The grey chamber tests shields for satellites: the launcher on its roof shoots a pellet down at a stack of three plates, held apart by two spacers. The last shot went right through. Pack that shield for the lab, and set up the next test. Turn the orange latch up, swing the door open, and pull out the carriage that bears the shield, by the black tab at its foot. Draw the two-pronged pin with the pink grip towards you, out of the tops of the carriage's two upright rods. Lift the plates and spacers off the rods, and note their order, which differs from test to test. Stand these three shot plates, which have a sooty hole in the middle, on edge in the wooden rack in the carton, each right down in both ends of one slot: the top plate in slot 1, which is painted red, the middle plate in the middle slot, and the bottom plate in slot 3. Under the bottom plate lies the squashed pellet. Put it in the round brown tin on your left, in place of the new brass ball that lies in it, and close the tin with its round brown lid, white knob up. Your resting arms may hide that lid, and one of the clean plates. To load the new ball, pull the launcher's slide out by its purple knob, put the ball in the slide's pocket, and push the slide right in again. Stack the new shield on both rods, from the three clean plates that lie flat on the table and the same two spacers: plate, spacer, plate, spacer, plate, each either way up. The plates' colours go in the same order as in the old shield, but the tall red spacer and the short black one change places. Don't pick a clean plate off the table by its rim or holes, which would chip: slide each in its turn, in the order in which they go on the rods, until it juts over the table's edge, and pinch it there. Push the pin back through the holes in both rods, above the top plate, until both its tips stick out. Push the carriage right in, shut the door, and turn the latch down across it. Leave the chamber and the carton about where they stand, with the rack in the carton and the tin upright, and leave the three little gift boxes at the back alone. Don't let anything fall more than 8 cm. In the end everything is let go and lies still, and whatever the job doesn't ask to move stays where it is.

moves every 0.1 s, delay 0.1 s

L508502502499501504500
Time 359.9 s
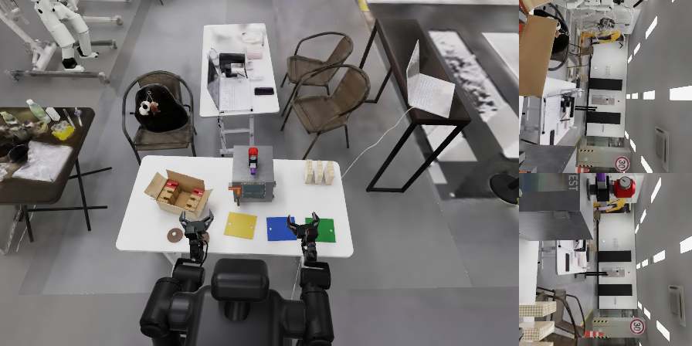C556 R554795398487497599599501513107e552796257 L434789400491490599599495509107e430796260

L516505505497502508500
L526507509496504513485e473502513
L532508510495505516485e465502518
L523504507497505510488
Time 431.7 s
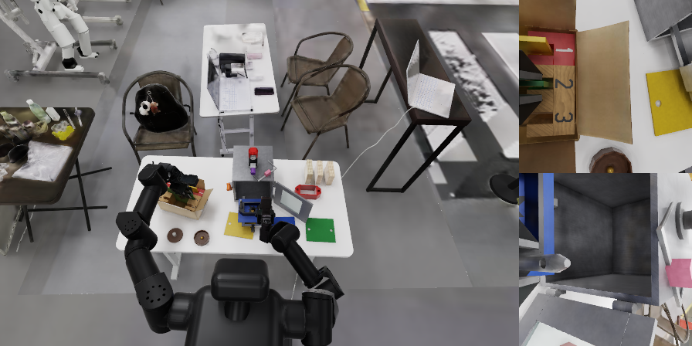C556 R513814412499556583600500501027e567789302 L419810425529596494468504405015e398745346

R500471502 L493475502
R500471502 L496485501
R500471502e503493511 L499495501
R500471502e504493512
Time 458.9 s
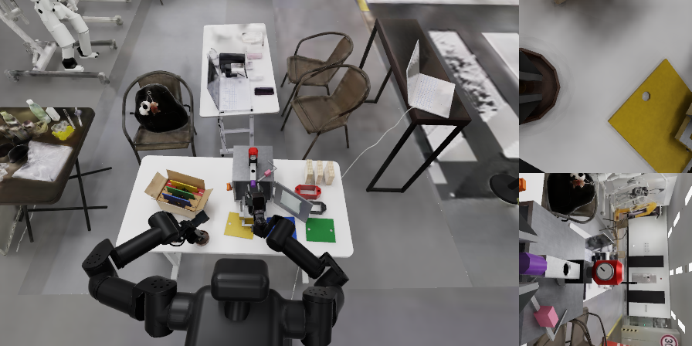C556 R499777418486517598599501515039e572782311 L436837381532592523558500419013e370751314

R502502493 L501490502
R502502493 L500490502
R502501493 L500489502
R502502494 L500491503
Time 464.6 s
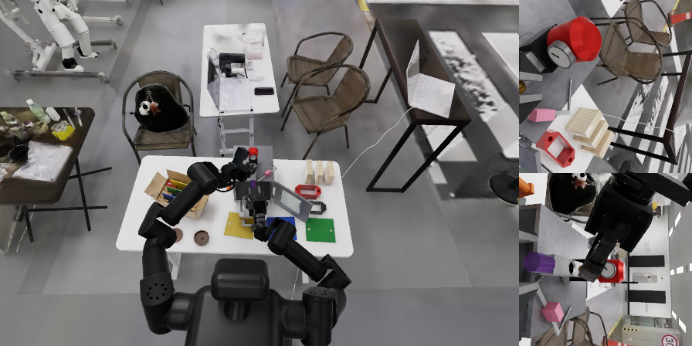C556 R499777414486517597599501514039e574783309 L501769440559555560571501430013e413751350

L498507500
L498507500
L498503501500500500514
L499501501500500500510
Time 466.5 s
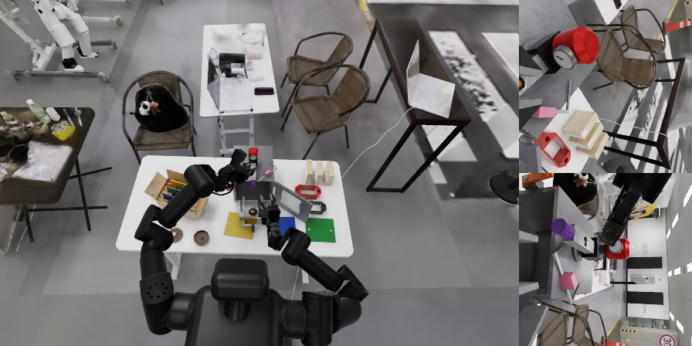C556 R514780406484516597599500516039e589779297 L499764436557552563574501432022e409753347

R527504487502500500500 L501500474505494496491
R533507485 L504504466505494496494
R521506489 L503502477503496497500
R521504489501499501500e514492479 L504505477503496497493
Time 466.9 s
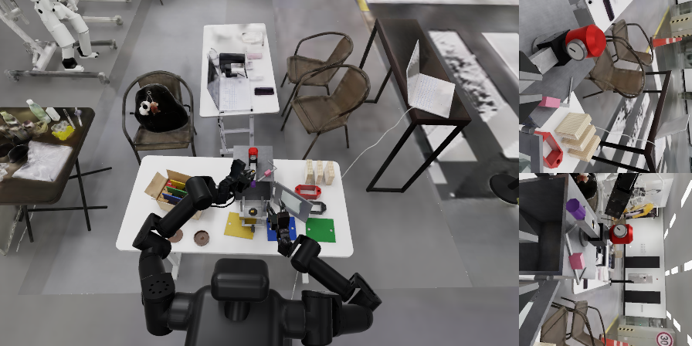C556 R524782400485515598599500516039e597775288 L499764426554545571579502439014e406762342

R527504487e519486474 L502506474505493497493
R535509485 L505512467504494496500
R522505489 L503508478503496497500e502522482
R521505490501500499500 L503514485503496497496e503521481
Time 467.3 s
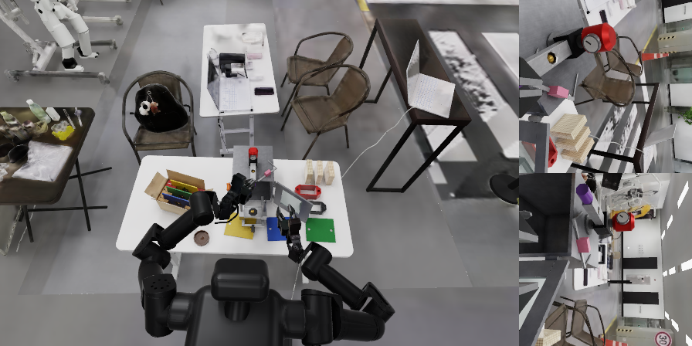C556 R534784395483513598599501517039e604769280 L499766417549538578584502446004e405771334

R523504489 L503516488504495496500
R524507489 L505522485502496497500
R519505491500500500500 L503518488502496498500
R515504494 L502514491502497499500
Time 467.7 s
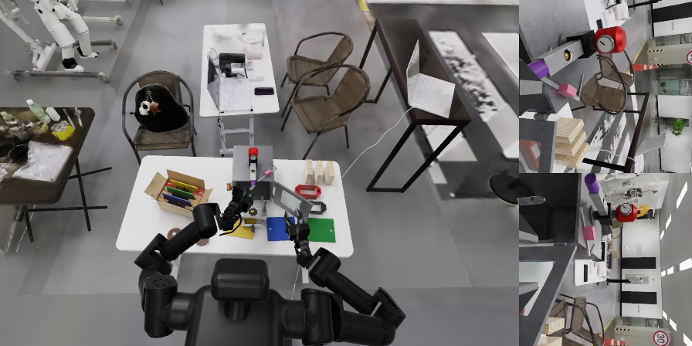C556 R542785390483512598599500517039e609762275 L500772412545531584588501453000e405778327

R512504495 L502511496501498499500
R510502496501500500500 L501508500501498499500
R509501496 L501507501
R508502497 L502506501500499499500
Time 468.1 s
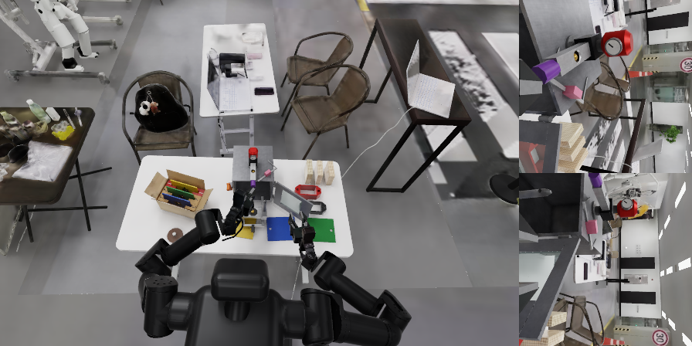C556 R547787388483511598599500517039e611758272 L500775411542528586590501456000e406780324

R507501497 L502505501501498498500
R507501497 L502506501
R507501498 L502507500500499499500
R504501499 L501503500
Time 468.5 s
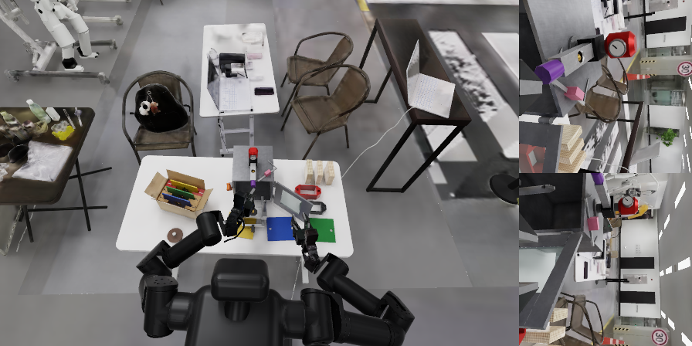C556 R550787387483511598599500517039e613755272 L500777412541526587591500458000e406782323

L502502499
hold
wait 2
L500500507
L500500514
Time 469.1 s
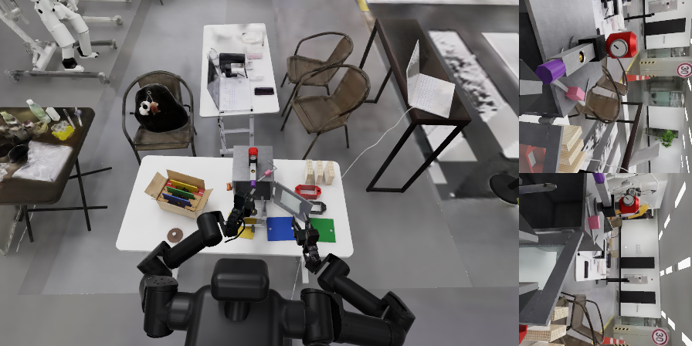C556 R550787386483511598599500517039e613755271 L500778413541526588591500458000e407782323

L499499516
L499498514
L499498518
L499497523
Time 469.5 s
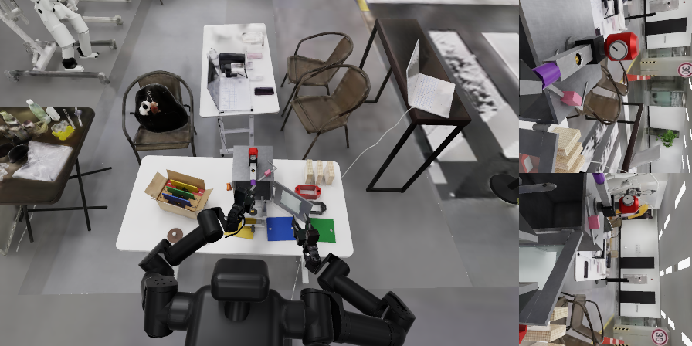C556 R550787386483511598599500517039e613755271 L500779418541527587591500458000e409781325

L498497525
L498497522
L498497519
L498497516
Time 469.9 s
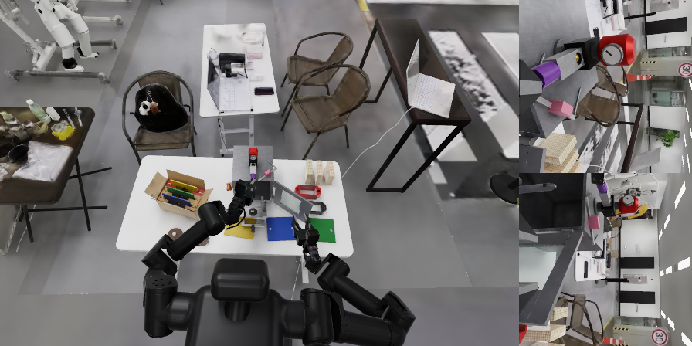C556 R550787386483511598599500517039e613755271 L501779427541527587591500458000e411779329

L498497513
L498497510
L498497509
L499497509
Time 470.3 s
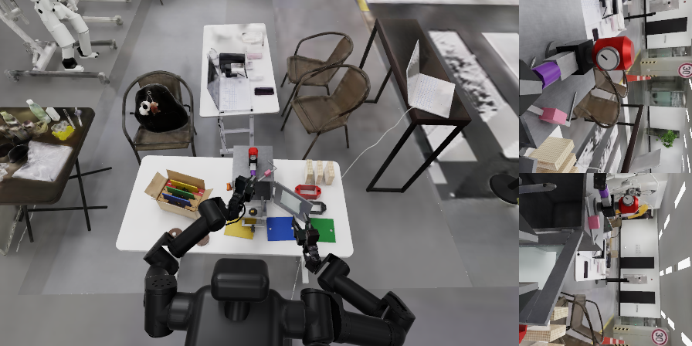C556 R550787386483511598599500517039e613755271 L500779431541527587591500458000e413778331

L499497509
L499497509
L499497506
L499497503
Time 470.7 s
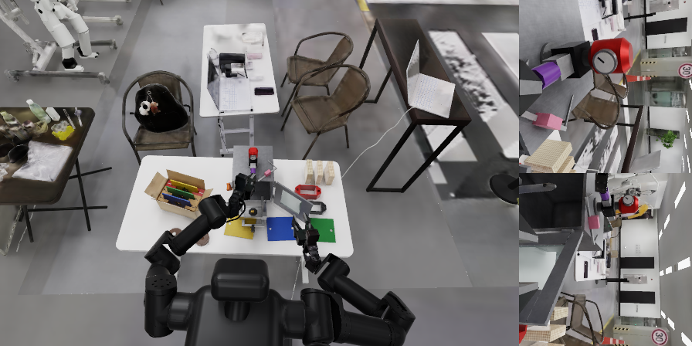C556 R550787386483511598599500517039e613755271 L500779434541527587591500458000e414777332

L499497502
L499497502
L499497502
L499497502
L499497502
L499497502
L499497502
L499497502
L499497502
L499497502
L499497502
L499497502
L495494491
L490491480
L492501472494497502514
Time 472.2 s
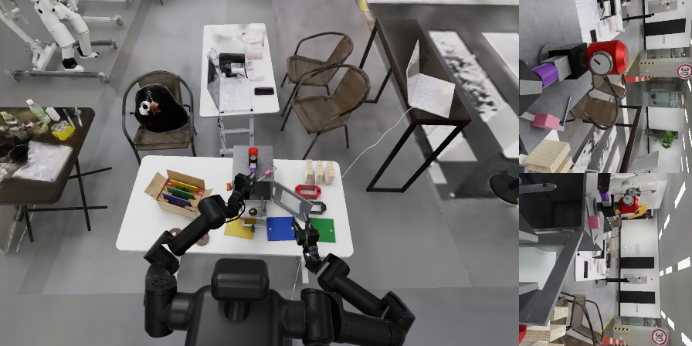C556 R550787386483511598599500517039e613755271 L499777432540526588591500458000e413777332

L497511469488495504507
L505513469487495503511
L507517471487495502506
L508518474489496502505
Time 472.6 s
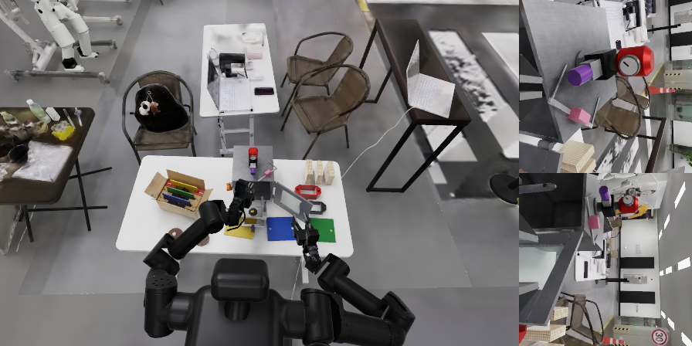C556 R550787386483511598599500517039e613755271 L497782420532542585594499466010e414780329

L507520476489496502512
L507524475488495503511
L506522478489496502507
L505526482488496502510
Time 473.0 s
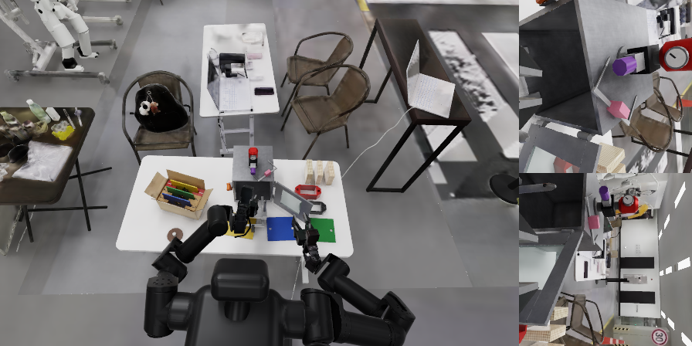C556 R550787386483511598599500517039e613755271 L500790410523557579596499473022e421783327

L502531484487495503509
L503527487489496502506e507501500
L501525493490496502500e502497504
L498524499491497503500
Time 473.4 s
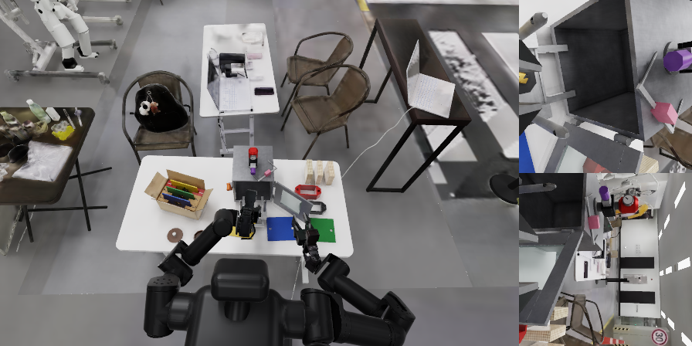C556 R550787386483511598599500517039e613755271 L500801404516570570598498480031e426785325

L498522500492498502500
L499517500493498502500
L499511500496498501500
L499507501497499500500e493493508
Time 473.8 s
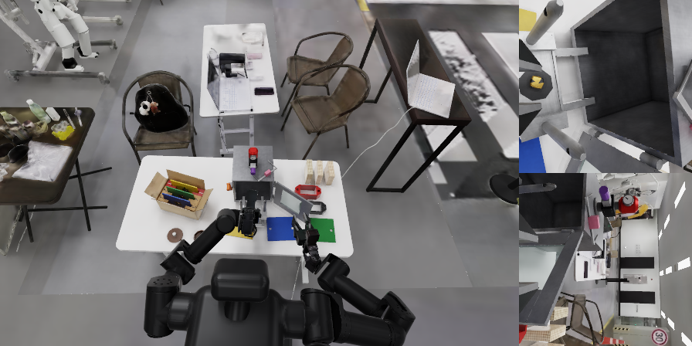C556 R550787386483511598599500517039e613755271 L499810404511577563599500484031e428784327

L498508502497499500500e491491511
L495507504498499502500
L498507502497499501500
L498507503497499501500
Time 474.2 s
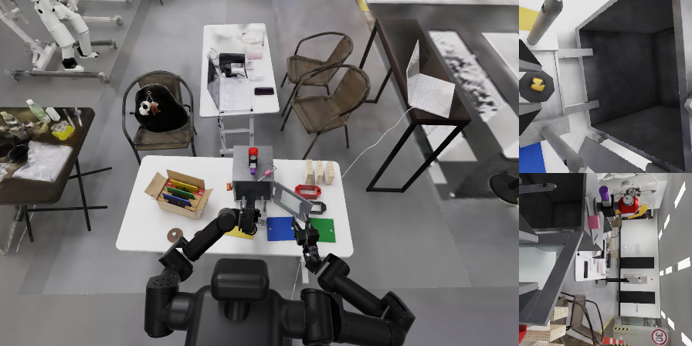C556 R550787386483511598599500517039e613755271 L499813405509580560599499486031e426782330

L499506503497500501500e496492509
L499504502e493491509
L498502502
hold
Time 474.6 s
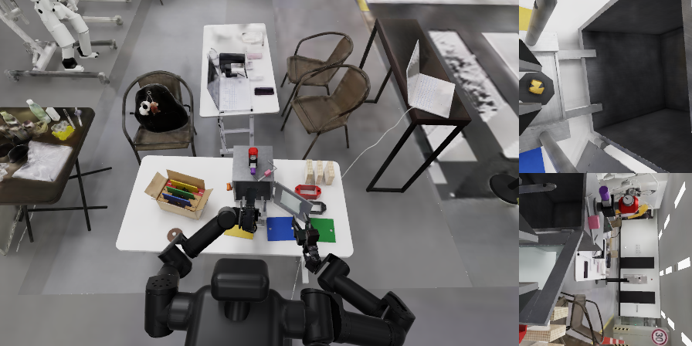C556 R550787386483511598599500517039e613755271 L498815406508582557599500486031e425780332

hold
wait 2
L500506503
L500512506
L500514508
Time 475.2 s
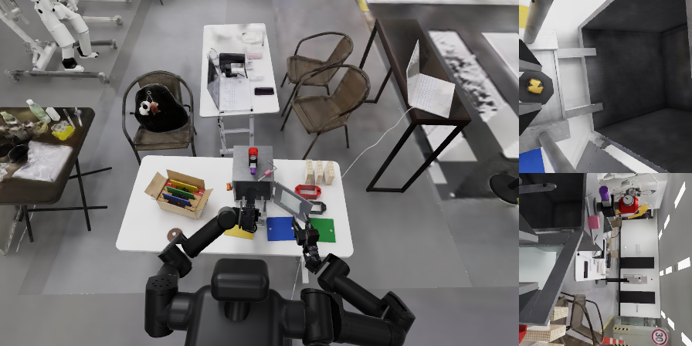C556 R550787386483511598599500517039e613755271 L498817407508582557599500486031e425780332

L501513508
L502512508e500494507
L502512508e499493508
L499507505500500501476
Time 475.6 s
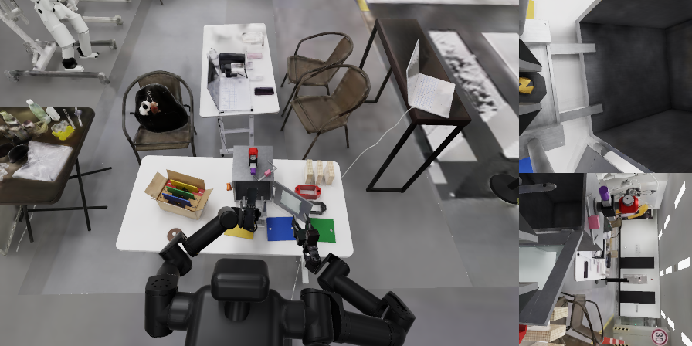C556 R550787386483511598599500517039e613755271 L499822410509582557599499486031e426779334

L499502502500499501476
L500500501500499500485
L500500500500500500491
L500500499500500500491
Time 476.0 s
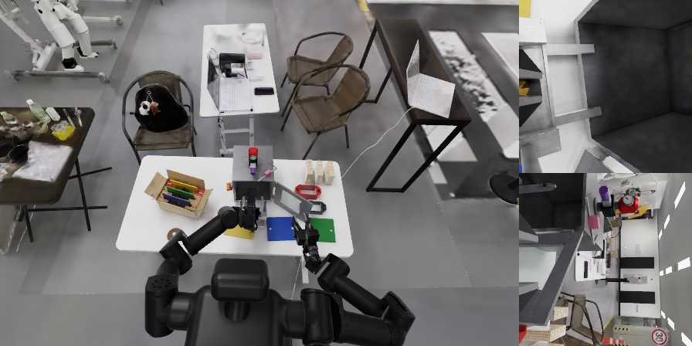C556 R550787386483511598599500517039e613755271 L499823411508582557599500487017e426778335

L501500499500500500491
L500492498
L500484496
L500480496
L499479498
L499487500e494494505
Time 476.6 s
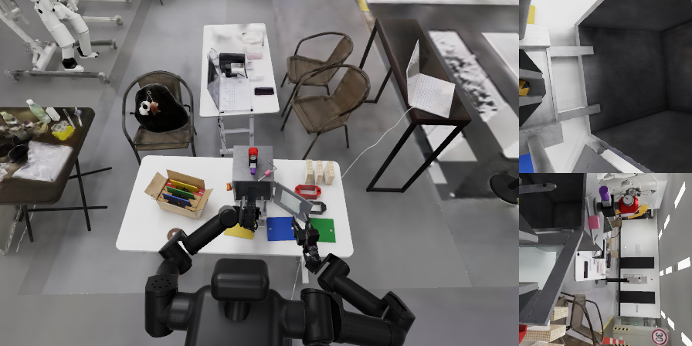C556 R550787386483511598599500517039e613755271 L499817409507582557599500487017e425777335

L499495501e495495504
hold
hold
hold
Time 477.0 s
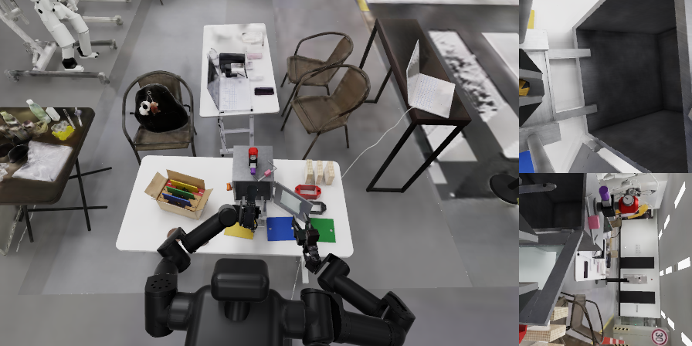C556 R550787386483511598599500517039e613755271 L499815409507582557599500487017e423776336

hold
L496498490500503500490
L492497480500506500490
L482500475500507500490
L476501474500508500490
L476501477500508501490
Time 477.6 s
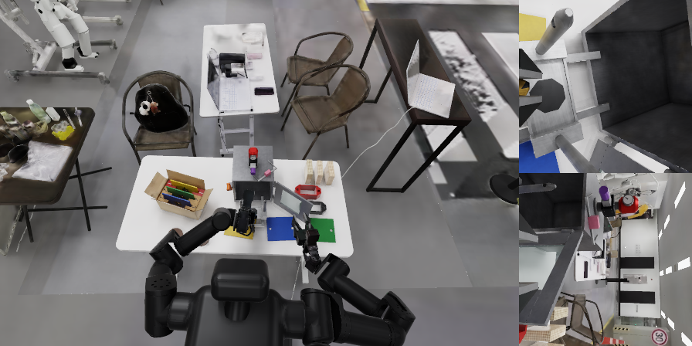C556 R550787386483511598599500517039e613755271 L494814402513582556598500478017e415777333

L474503481500508500490
L470504484500508500490
L467506486500507501490
L468506487500507500490
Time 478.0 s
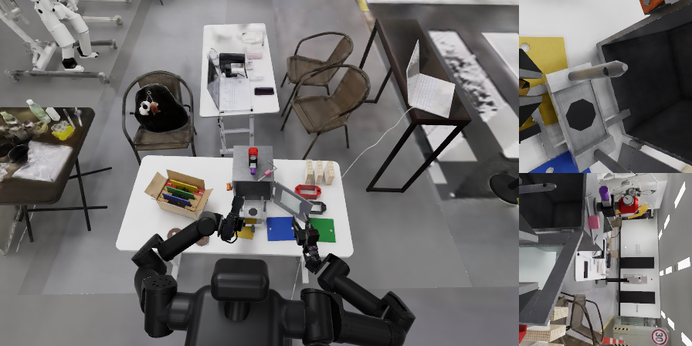C556 R550787386483511598599500517039e613755271 L483816394520582554594500466017e400775327

L466508489500507500490
L465508490500507501490
L465509490500507501490
L465509491500507501490
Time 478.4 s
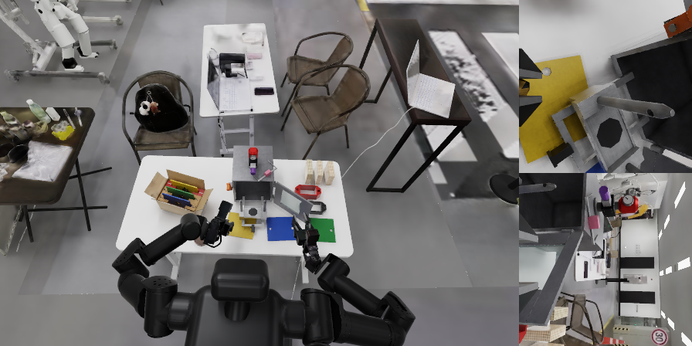C556 R550787386483511598599500517039e613755271 L469819390526582551590499455017e386769320

L466509491500507501490
L466509491500507501490
L465510490500507501490
L466510490500507501490
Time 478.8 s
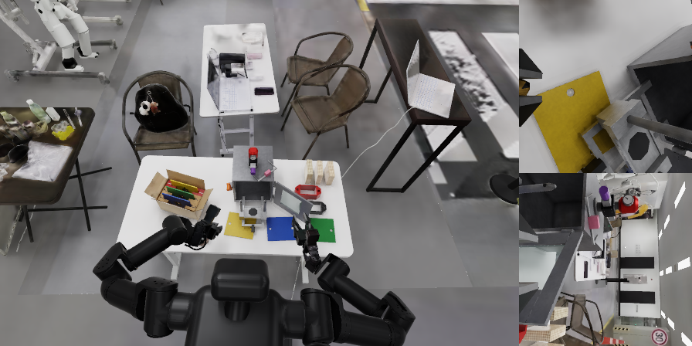C556 R550787386483511598599500517039e613755271 L456822387532582548584500445017e375761313

L469510491500507501490
L473510492500506501490
L478510492500505501490
L483508493499504500490
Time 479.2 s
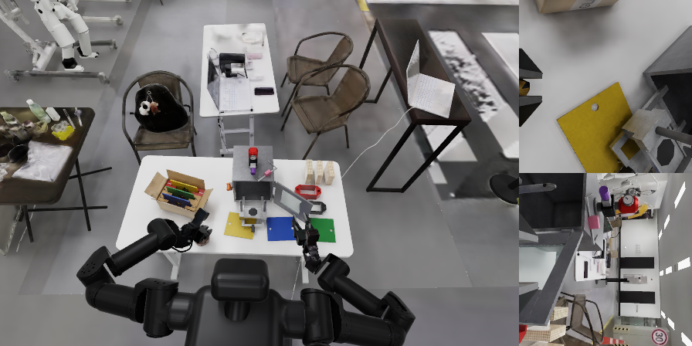C556 R550787386483511598599500517039e613755271 L444826384536582545578500437017e368753307

L486507495499503500490
L488507497500502501490
L491507497500502501490
L493506497500502500490
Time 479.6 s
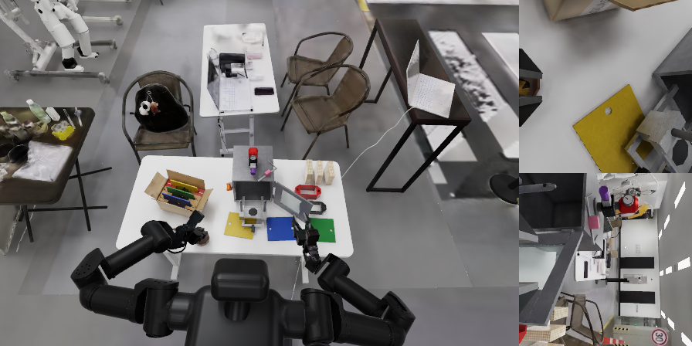C556 R550787386483511598599500517039e613755271 L439828383538582543575500434017e365749304

L493506498500502500490
L493506498499502501490
L493506498499502501490
L495504499
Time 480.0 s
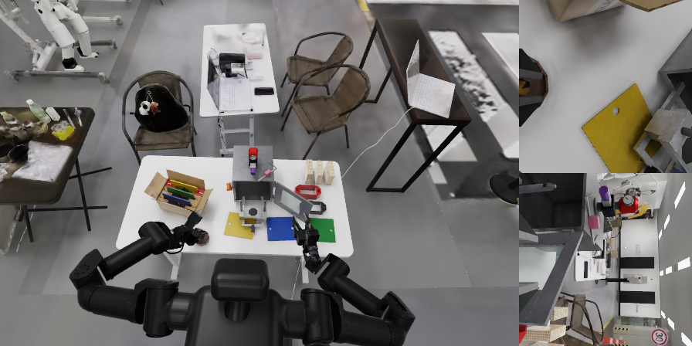C556 R550787386483511598599500517039e613755271 L437830382540582542572500431017e365748303

L497502499
L499502499
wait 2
L499507499
L499513499
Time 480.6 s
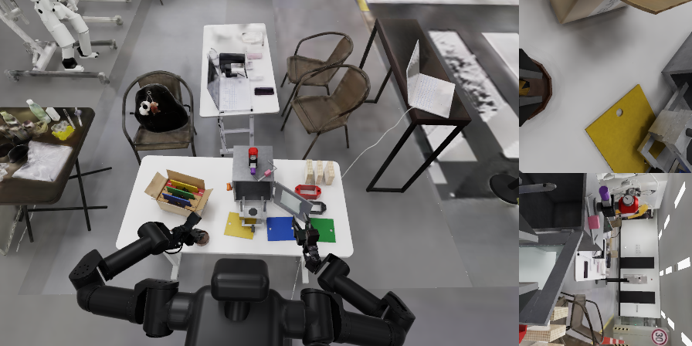C556 R550787386483511598599500517039e613755271 L436831382539582542572501431017e364748303

L501511498
L501509499
L501508500
L501509499
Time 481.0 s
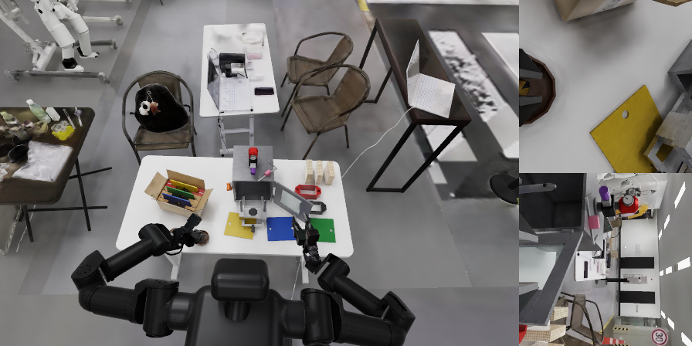C556 R550787386483511598599500517039e613755271 L436835382539582542572501431017e365750303

L501506499
L501506500
L501507500
L501508499
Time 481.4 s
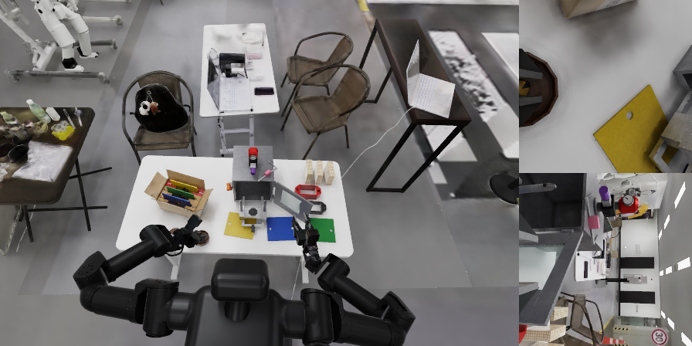C556 R550787386483511598599500517039e613755271 L436837382539582541572501431017e366751303

L501507499
L501504500500500499514
L501501500500500499508
L500501500500500500505
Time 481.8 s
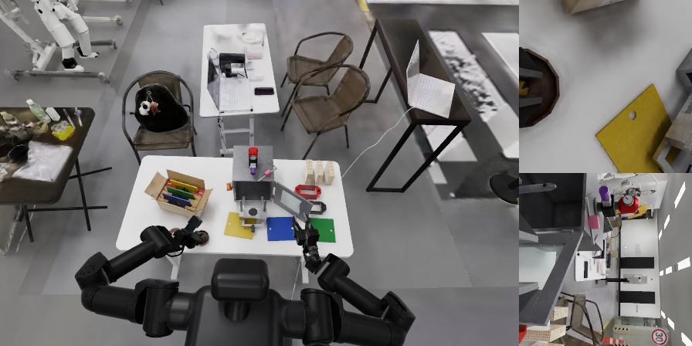C556 R550787386483511598599500517039e613755271 L436839382540582541572500431022e366752303

hold
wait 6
L500489499
L500479499
L497473503502498500500
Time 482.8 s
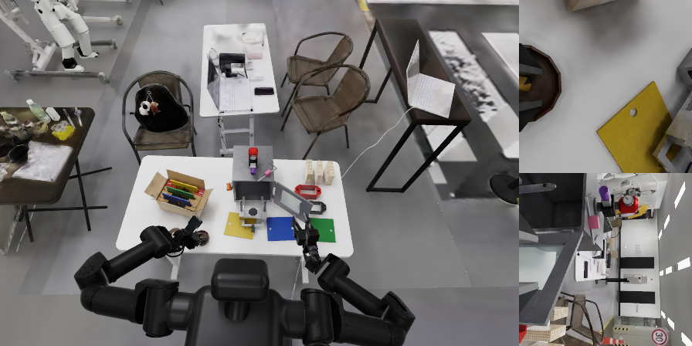C556 R550787386483511598599500517039e613755271 L436838380540582540572499431025e365751303

L495474504503495499500
L485481501505489499504
L475488498506485498500
L469496492505485498509
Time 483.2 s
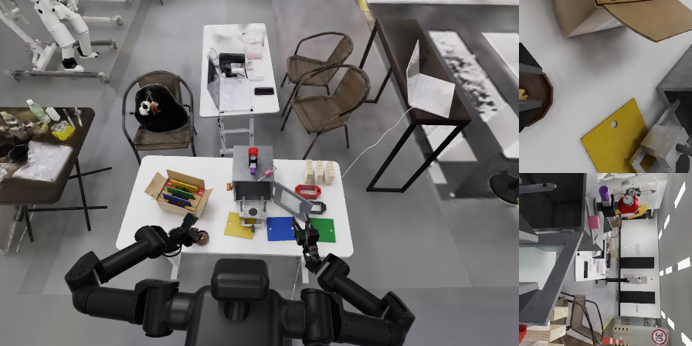C556 R550787386483511598599500517039e613755271 L432828382536579550580502440027e362744300

L466499492504485498507
L466502491504484498511
L465503492505484499508
L468504490504486498509
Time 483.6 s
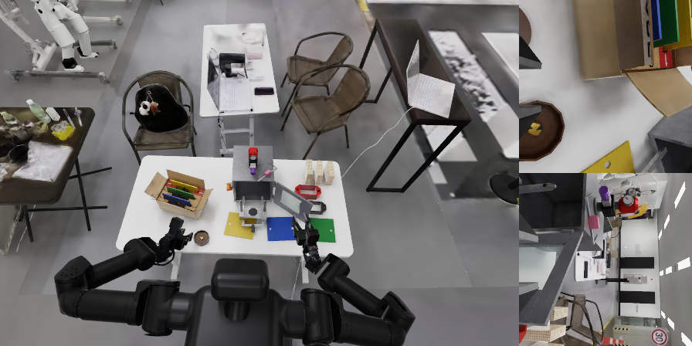C556 R550787386483511598599500517039e613755271 L418827381525572564592503461038e359734295

L471504492503488498505
L477503494502490499500
L482502496502491499500
L485502498502493499500
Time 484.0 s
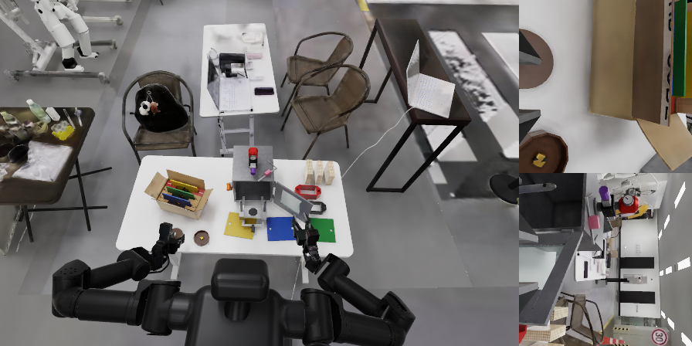C556 R550787386483511598599500517039e613755271 L408828379516568571597501477044e358731293

L486502498502494500500
L488501498502494500500
L491501498501496500500
L493501499500497500500
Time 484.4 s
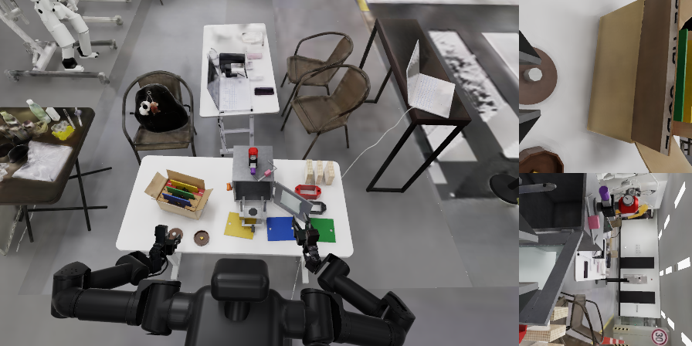C556 R550787386483511598599500517039e613755271 L403828378511566574599501485044e358731293

L492501501501496500500
L492502501502495499500
L493503500502495499500
L496502500501497500500
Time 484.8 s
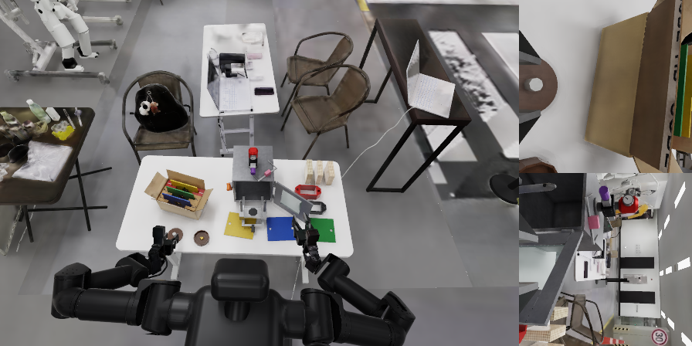C556 R550787386483511598599500517039e613755271 L400829379507564576600500491044e358732293

hold
hold
hold
L501506505
L501512509
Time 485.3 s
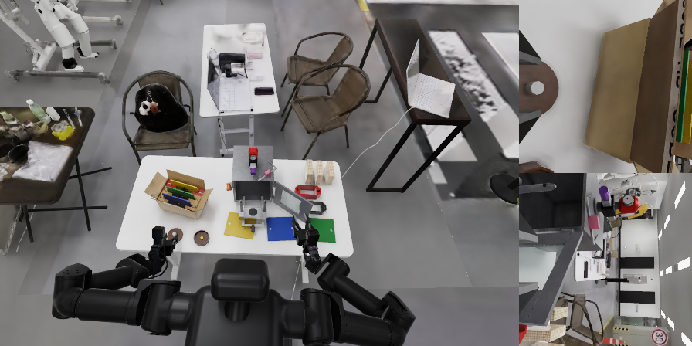C556 R550787386483511598599500517039e613755271 L400830379505564576600501493044e359733293

L501513512
L501512513
L501511513
L501510513
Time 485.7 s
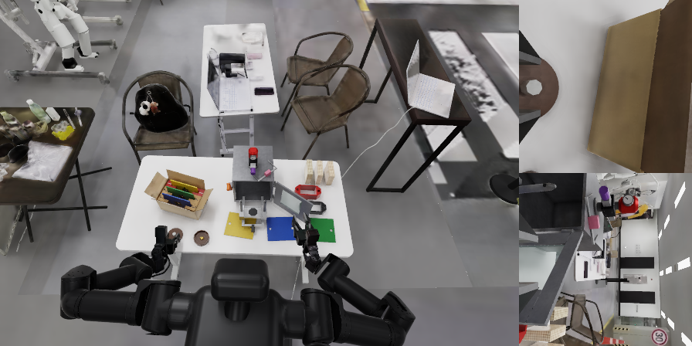C556 R550787386483511598599500517039e613755271 L400836383505564576600501493044e360740293

L500505509
L500500504500500499464
L500498502500500499464
L500498502500500500475
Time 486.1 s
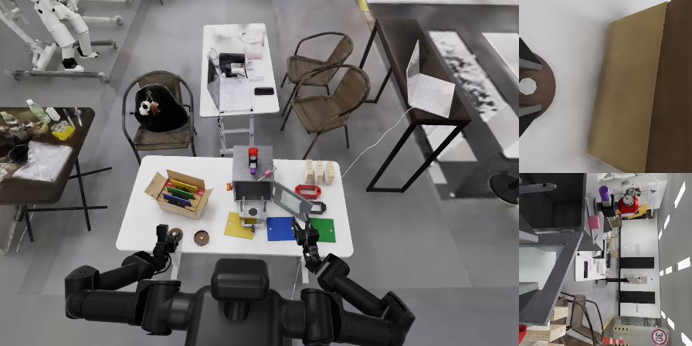C556 R550787386483511598599500517039e613755271 L401838385506565576600500493025e361744294

L499498502500500500492
L499498502501500500492
L500498501501500500492
L500493500
